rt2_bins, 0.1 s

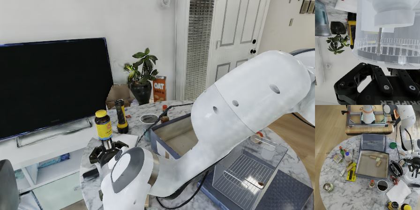R 761 386 170, 93 -35 -10, 35 94 0, 26. Camera 252 595 587, 65 -61 -45, -69 -72 -2

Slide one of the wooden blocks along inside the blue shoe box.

0 128 128 128 128 128 128 178
